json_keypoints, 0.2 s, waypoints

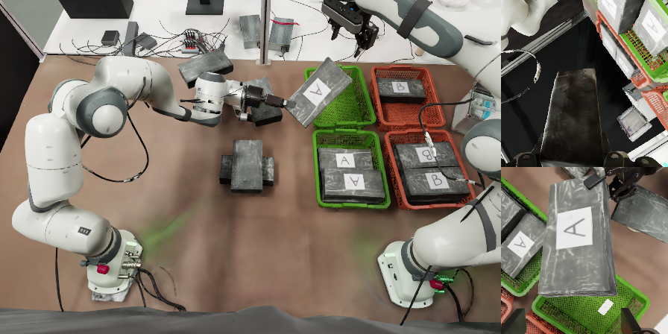R 554 -240 474, 4 1 -100, 73 68 3, 88. L 476 -99 285, -24 -97 -1, 55 -13 -83, 49. Camera -171 12 1095, 44 3 -90, 4 -100 -1
{"right": {"points": [549.2, -240.6, 594.4, 513.9, -276.3, 472.7, 593.3, -202.9, 476.2]}, "left": {"points": [504.4, 17.2, 285.8, 494.4, -103.7, 256.4, 456.7, -94.9, 313.1]}}

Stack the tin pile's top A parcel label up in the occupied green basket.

{"right": {"points": [546.1, -234.0, 601.5, 509.9, -271.3, 480.6, 587.9, -196.6, 482.5]}, "left": {"points": [503.1, 17.1, 290.1, 480.4, -100.9, 276.7, 467.9, -97.9, 302.5]}}
